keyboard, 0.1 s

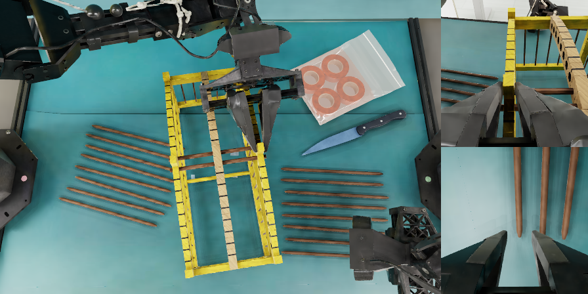R 294 654 -3, -4 100 -3, 7 3 100, 20. L 56 504 160, 15 30 -94, -99 1 -15, 9. Camera 694, -1 96 29, 100 1 0

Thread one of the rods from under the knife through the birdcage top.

L> f1 x9
